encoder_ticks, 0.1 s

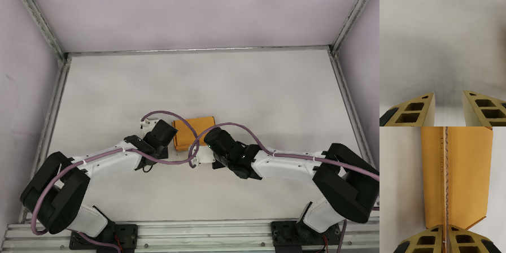R joints 53 90 43 -2 17 -55, 272 -32 67, 61 31 -73, 75 6 66, 1. L joints -39 86 42 -24 -26 -39, 282 168 49, 54 12 -83, 10 -99 -8, 23. Camera -141 21 943, 49 2 -87, -1 -100 -3
2650,3074,2536,2022,2245,1421,1,1606,3022,2529,1775,1751,1607,23

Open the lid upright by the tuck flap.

2650,3074,2536,2022,2245,1421,0,1600,2980,2542,1796,1744,1602,23
